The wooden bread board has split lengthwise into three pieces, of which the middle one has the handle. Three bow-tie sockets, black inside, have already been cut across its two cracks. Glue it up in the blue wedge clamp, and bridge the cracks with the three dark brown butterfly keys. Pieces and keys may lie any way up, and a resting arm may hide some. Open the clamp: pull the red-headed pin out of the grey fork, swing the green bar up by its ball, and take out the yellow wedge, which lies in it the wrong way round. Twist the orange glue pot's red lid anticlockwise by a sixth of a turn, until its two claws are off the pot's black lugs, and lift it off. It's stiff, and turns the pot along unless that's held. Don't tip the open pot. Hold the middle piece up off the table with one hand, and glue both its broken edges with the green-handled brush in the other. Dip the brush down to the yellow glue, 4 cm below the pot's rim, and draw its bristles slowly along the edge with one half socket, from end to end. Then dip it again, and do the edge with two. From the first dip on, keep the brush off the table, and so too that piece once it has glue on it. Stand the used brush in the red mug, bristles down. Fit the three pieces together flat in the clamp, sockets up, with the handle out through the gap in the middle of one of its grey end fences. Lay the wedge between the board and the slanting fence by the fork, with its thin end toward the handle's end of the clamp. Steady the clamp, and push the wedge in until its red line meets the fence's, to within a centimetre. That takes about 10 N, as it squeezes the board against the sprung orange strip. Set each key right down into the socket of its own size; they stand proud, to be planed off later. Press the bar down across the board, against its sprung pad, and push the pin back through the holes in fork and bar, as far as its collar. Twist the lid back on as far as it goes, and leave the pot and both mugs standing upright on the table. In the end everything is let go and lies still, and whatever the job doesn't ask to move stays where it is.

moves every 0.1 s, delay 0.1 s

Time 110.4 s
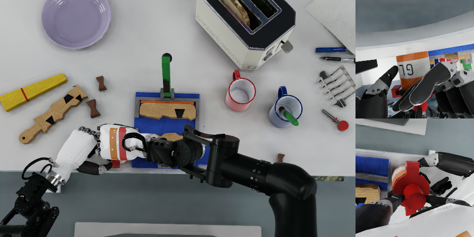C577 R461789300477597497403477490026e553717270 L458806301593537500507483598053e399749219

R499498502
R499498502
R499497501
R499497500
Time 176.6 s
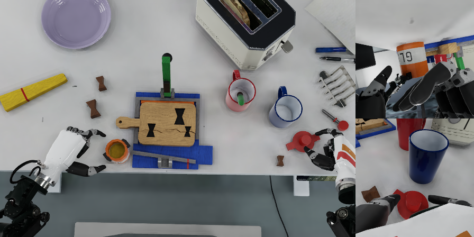C577 R587796305438555555562492578039e607721210 L452801301593537505502481598072e387739227

hold
hold
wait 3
R499504501
R497509502500499500500
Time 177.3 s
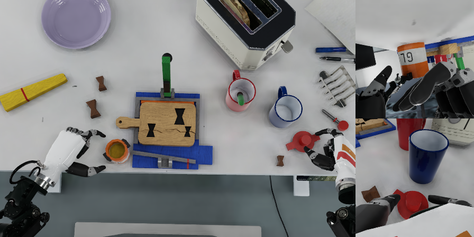C577 R587796305438555556563492578039e607721210 L451801301593537505502482598072e387739227

R496511503
R496509503
R496507503
R497506503501499500500
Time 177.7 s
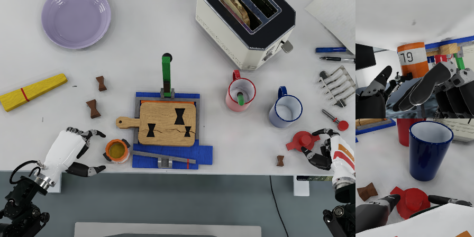C577 R586800305438556555562492578039e606724212 L452801301593537505502482598072e387739227

R498505503
R498506502
R497506502
R497503501500499500460
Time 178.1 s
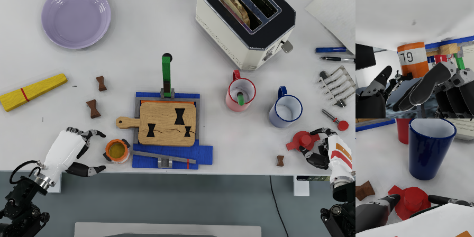C577 R586803306437555555562492578039e605726212 L452801301593537505502482598072e387739227

R498500501500499500460
R499500500500500500480
R500500500500500500480
R500500500500500500480
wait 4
R499496500
R500492500
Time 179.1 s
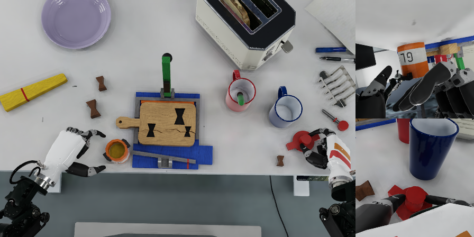C577 R585803306437556554561492579026e604727213 L452801301593537505502482598072e387739227

R495484499501498500490
R491479497501496500490
R480475495500493500490
R471474493500490500490
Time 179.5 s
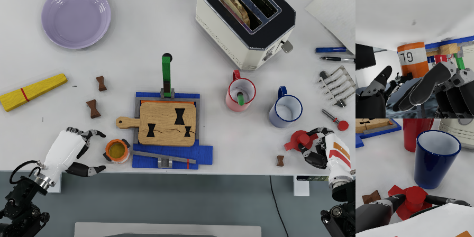C577 R582797305435555552558492581026e607723212 L452801301593537505502482598072e387739227

R466479493501488501490
R467486494500489500490
R468488495500489500490
R467488497501489500490
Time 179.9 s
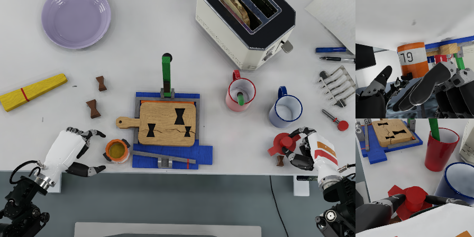C577 R568790303427555540544493590026e608718212 L452801301593537505502482598072e387739227

R467489497501489500490
R465490497500489500490
R465491498501488500490
R464491500501488500490
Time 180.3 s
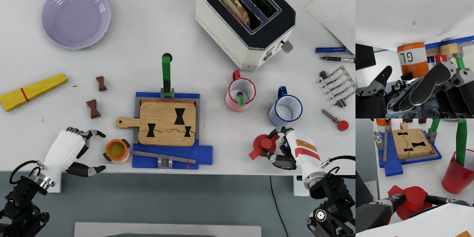C577 R554786301422556528528492596026e608718215 L452801301593537505502482598072e387739227

R464492500501489500490
R464493500501488501490
R464494500500488501490
R465494502501489500490
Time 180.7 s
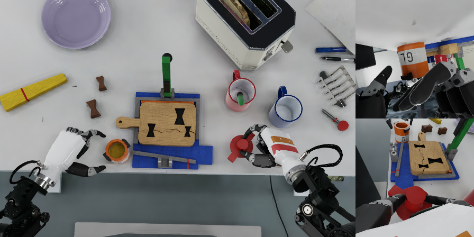C577 R539784300418555513511492599026e606721220 L452801301593537505502482598072e387739227

R464495503501488500490e488515516
R464497503500488500490
R465496504501489500490
R465497503501489500490
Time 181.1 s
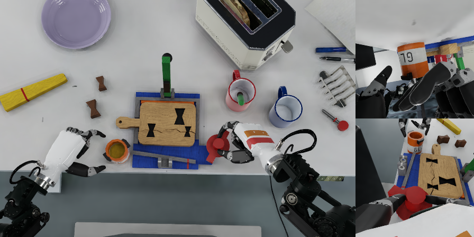C577 R524783301417556499494493600026e601727227 L452801301593537505502482598072e387739227

R464498503501488500490
R464497503501488500490
R464498503500489500490
R463499503500488500490
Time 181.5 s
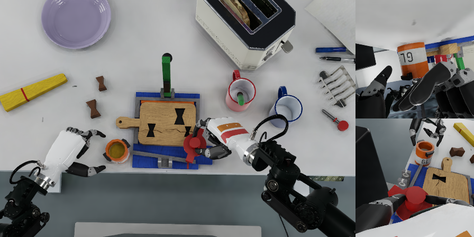C577 R510783302419556485477493597026e595730237 L452801301593537505502482598072e387739227

R463499504501488501490
R464499504501488501490
R464500503501488500490
R466500503501489500490
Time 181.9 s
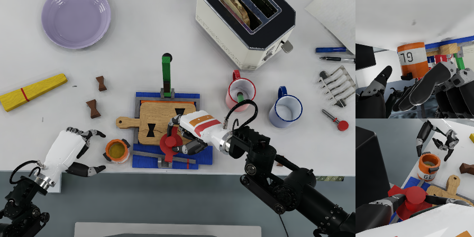C577 R495784303423556470460493591026e586732246 L452801301593537505502482598072e387739227

R478499502500494501490
R483500502500495501490
R483502502500494500490
R482500502501494500490
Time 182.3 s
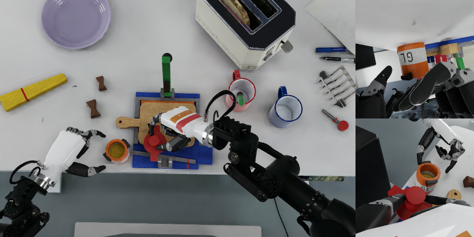C577 R486784303426556462450492586026e578733253 L452801301593537505502482598072e387739227

R486500502501496500490
R489500501500497500490
R492500501500497500490
R493499501
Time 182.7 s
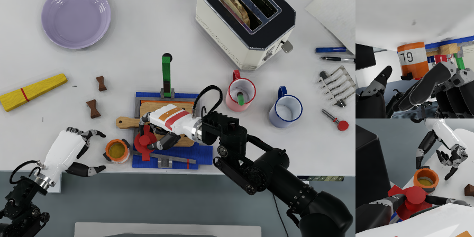C577 R480785304428556458445492583026e573732256 L452801301593537505502482598072e387739227

R493500501500498501490
R492500501500497501490
R492500501
R494499501500498500490
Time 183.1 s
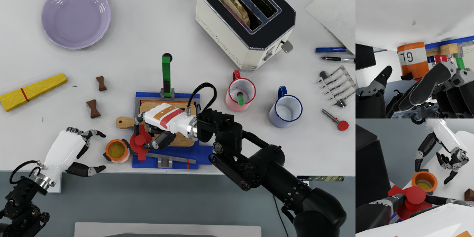C577 R478785304429555456442492581026e570732258 L452801301593537505502482598072e387739227

R497500501
hold
hold
hold
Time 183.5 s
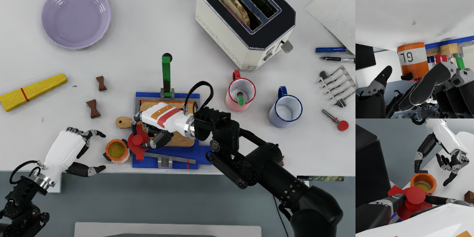C577 R477785304430555454441492581026e568732258 L452801301593537505502482598072e387739227

hold
R496499499 L504503500
R493499498 L508506500
R486500497500501501490 L513509501
R480500495 L515510502
R476501493499502501490 L512507502e512512494
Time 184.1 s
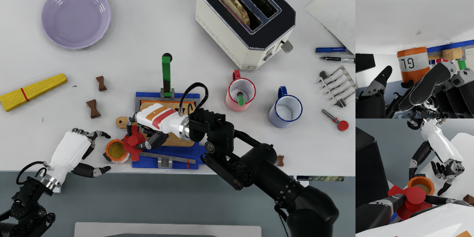C577 R472785303430555455442492581026e566733259 L455805301593537505502482598072e390741227

R477501494 L507504501e509510491
R484501495 L501502501
R489503497499501500490
R490506498
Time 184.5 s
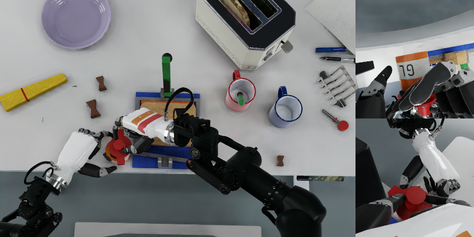C577 R465785301429554456443492582026e561735259 L458806301593537505502482598072e393745226

R491505497
R496506498 Le504504493
R499507500e499496503 Le504505491
R499508500e500496503
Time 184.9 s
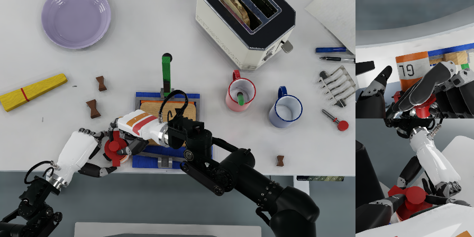C577 R462788300428554456443493582026e558735259 L458806301593537505502482598072e394745225

R500507501
R500506500
R500504500
R500504500 L500500500499500501460
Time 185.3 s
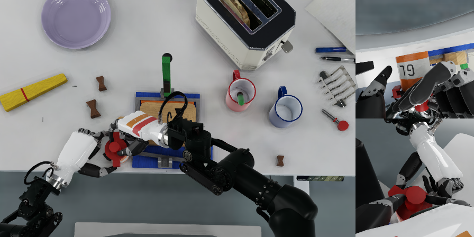C577 R462790301429554456443493582026e557735259 L458806301593537505502482598072e394746224

R500503500 L501500500499500500460e504504493
R501503500 L501499500500501500460e505504493
R501503500 L501500500500500500460
R501502500 L500500500500500500460
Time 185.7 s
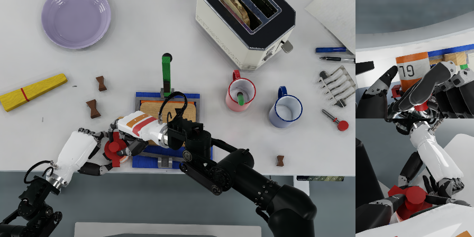C577 R461790301428554456443492582026e557735259 L458806301593538505502482598054e395747222

R501502500
R501502500
R501502500
R501502500
R501502500
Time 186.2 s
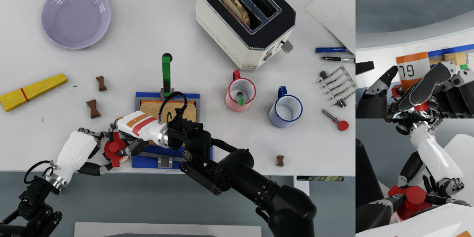C577 R461790301428554456443492582026e557735259 L458806301593538505502482598054e395747222

R501502500
R501502500500502500490 L501500499500498500490
R501502500500504500490 L501500499500497500490
R502502499500506500490 L501500499500494500490
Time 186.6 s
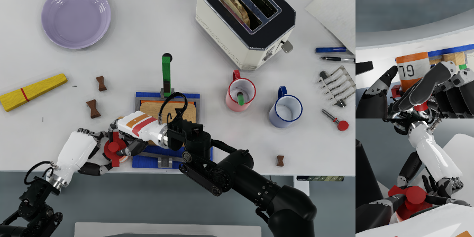C577 R461791301427554457445492583026e557736259 L458806301592538506500482598054e395747221

R502502499499508500490 L501500498500491500490
R501502499499510500490 L501500497500488499490
R501502499499511500490 L501500497500487500490e514510477
R502502498499511500490e505504495 L501500497500487500490e517511475
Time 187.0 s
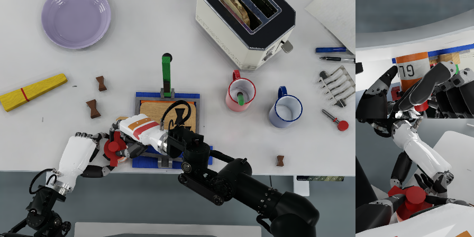C577 R461791301422553467456491589026e559738256 L458806301590538520487482597054e397749217

R502502498499511499490e504503496 L502500497499486498490
R502502498500511499490 L502500497499486499490
R501502498500511500490 L501500497500486500490
R500502497499511500490 L500500497500486500490e523508481
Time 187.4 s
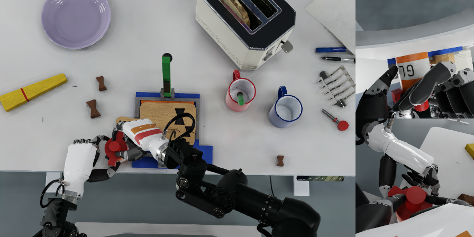C577 R461791301418554480472491595026e560741254 L458806300585538537468482593054e404752209

R500502498499511500490 L501500497500486499490e525507482
R500502498499509500490e497500500 L501500497499487499490
R501502498499508500490e497498503 L501500497499489499490
R501502498500506499490 L501500497500493499490
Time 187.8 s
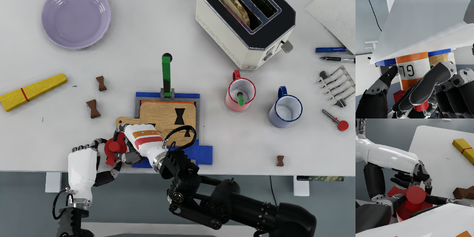C577 R461791301416553493486492599026e558743252 L458806300576538552451482585054e412755203

R500502499499504499490 L501500498500495499490
R501502499 L500500499500497500490
R501502499
R501502499
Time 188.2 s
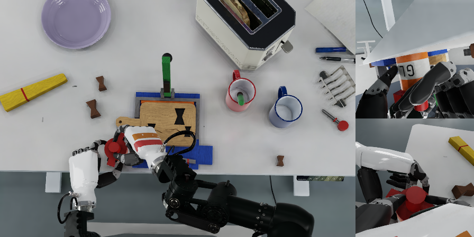C577 R461791300416554497491492599026e557743252 L458806299573538556446482582054e415756202

R501502500
R501502500
R501502499
R501502499
R501502500
R501502500 L500500499500500500521
R501502499 L500500499500500500521
R501502499 L500500499500500500516
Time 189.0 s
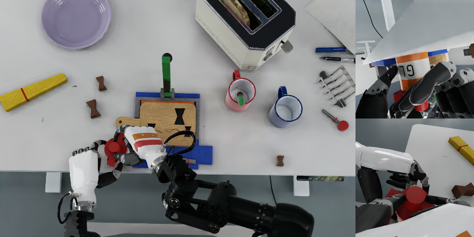C577 R461791300416554497491492599026e557743252 L458806299573538556446482582058e415756202

R501502499 L499500500500499500505
R501502499
hold
hold
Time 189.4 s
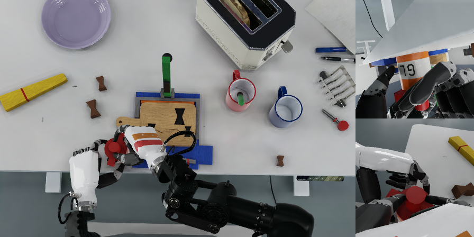C577 R461791300416554497491492599026e557743252 L458806299573538557446482582064e415755202

L497498497
L494496495
L488491491
L483486487
R501498500e502492508 L483488488
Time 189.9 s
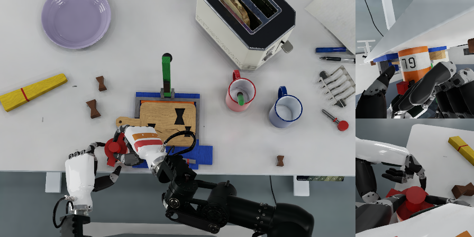C577 R461791300416554497491492599026e558743252 L455803296573538557446482582064e412754199

R502494500e503489511 L487491491
R508484502 L492496496
R512474505 L496499499
R519472508501499501490 Le505500496
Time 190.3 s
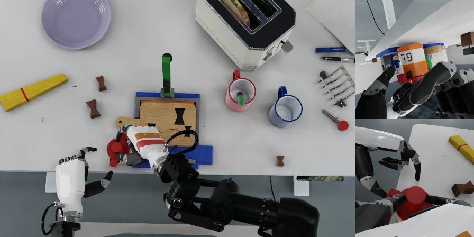C577 R464788300416554496491494599026e561739255 L451800293573538557446482582064e408751195

R526474510e528482505 Le506501496
R525479509
R526481507
R530483506
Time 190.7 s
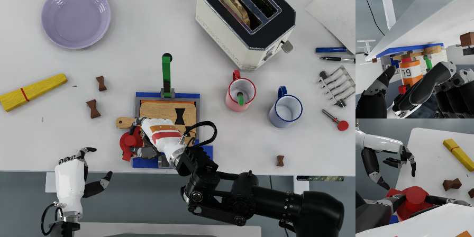C577 R474779303416554496490493599026e571732257 L451800293573538557446482582064e409751194

R532484507
R518489505e518481502
R520492503e517480501
R528491503502501501490
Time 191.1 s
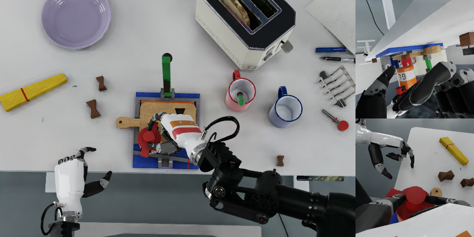C577 R485775304416554496491493599026e580726256 L451800293573538557446482582064e409752194

R536492505501503500490
R520494501
R520496501501502501490
R528497499501502501490e520484489
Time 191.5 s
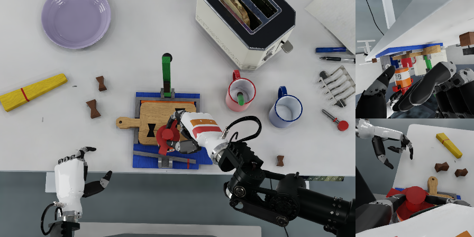C577 R496773305416555498493493599026e589721252 L451800294573538557446482582064e409752194

R537499501500504500490e523481486
R521497501
R520500500501502501490
R527502498501503501490
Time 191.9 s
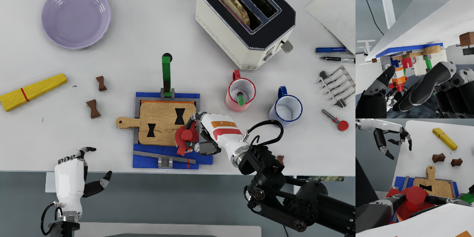C577 R507774304416555502497492600026e596716247 L451800293573538557446482582064e409752194

R536506499500505500490
R520502499
R521503499500502500490
R528504499501503501490
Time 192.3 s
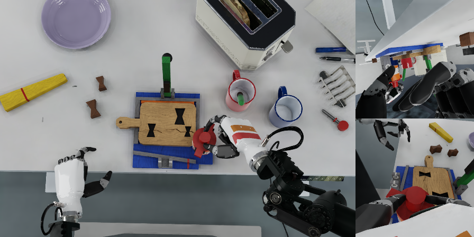C577 R518776303416555505501492600026e601714241 L451800293573538557446482582064e409752194

R536508500500505500490
R522505500
R521504501
R527505501501502501490
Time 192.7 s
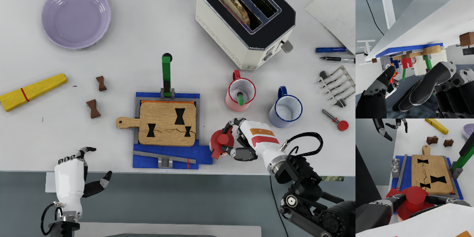C577 R529779303417555509505492600026e605711235 L451800293573538557446482582064e409752194

R536509502500504500490
R521505501
R522504503501502500490
R528505504
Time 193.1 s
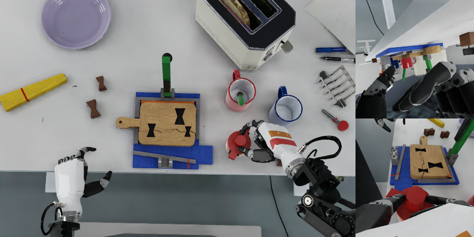C577 R540782302417555511508492599026e607709231 L451800293573538557446482582064e409752194

R534507504500502500490
R520503503
R515503504
R514505504
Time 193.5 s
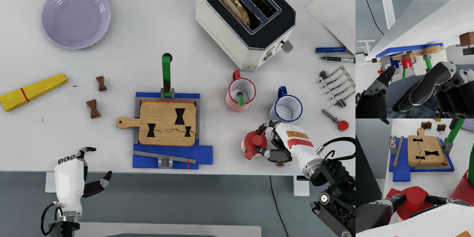C577 R551785303417555512510493599026e609708228 L451800293573538557446482582064e409752194

R515506504
R510504503
R506502503
R503502502
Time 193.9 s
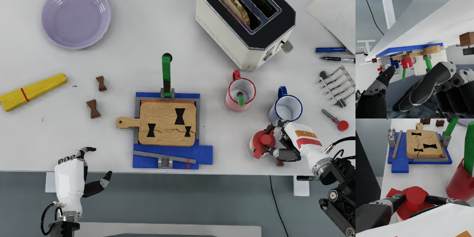C577 R556788304417555513510492599026e608709228 L451800293573538557446482582064e409752194

R502503502
R502504502
R502504502
R501502501
